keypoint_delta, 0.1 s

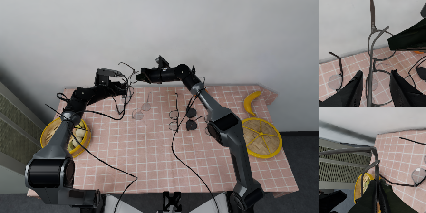R -101 655 601, -86 42 28, 49 83 26, 4. L -174 638 544, 46 51 73, 89 -20 -41, 32. Camera 923, -1 83 56, 100 1 0

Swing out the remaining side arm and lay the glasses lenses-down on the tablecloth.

R504498501502504499498497497 L500500500496501502504499498
